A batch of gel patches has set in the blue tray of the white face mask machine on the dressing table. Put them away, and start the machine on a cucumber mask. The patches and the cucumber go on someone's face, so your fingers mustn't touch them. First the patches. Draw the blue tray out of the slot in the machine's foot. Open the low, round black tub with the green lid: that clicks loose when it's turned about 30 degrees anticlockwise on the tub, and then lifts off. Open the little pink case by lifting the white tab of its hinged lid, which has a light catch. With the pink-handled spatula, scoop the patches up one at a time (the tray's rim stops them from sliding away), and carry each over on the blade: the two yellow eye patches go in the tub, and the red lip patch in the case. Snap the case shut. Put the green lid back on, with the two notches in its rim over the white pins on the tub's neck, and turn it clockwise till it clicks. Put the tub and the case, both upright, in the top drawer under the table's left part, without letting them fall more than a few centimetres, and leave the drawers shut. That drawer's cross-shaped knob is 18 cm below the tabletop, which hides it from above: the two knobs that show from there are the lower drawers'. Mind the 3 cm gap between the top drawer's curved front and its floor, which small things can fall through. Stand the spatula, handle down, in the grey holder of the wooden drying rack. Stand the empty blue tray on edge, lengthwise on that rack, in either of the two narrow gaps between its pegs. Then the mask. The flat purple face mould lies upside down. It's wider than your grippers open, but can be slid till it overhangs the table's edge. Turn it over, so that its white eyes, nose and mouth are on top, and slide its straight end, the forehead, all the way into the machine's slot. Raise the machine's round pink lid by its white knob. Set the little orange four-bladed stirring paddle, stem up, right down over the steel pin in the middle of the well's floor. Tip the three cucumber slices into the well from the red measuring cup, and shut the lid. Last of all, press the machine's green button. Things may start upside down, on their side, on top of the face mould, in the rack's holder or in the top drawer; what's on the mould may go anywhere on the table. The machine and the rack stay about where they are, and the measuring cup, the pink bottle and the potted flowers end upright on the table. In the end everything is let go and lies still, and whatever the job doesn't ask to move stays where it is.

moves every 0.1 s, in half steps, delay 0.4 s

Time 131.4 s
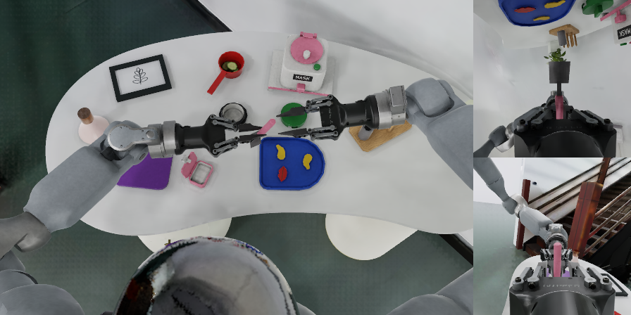C568 R525726360402518495491481598035e626676287 L518737362600499506494482598014e389719286

R564500514492518487500 L550516500496500513490
R563502516494518487500 L553510501497502510490
R567506518492516487500 L551514504498502512490
R571502521493516489500 L553518503496500515490
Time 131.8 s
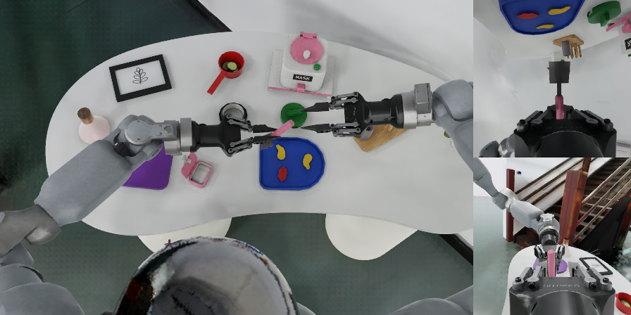C568 R537725363404526506503487599035e631674279 L528742363599511505496485599014e393719290

R573504523495516489500e509500473 L553522503496500515490
R573506521495516489500e507502475 L553518501498502512490e531488540
R571506523493516489500 L551520504498502512490e530484543
R573508521493516489500 L549526504496502515490
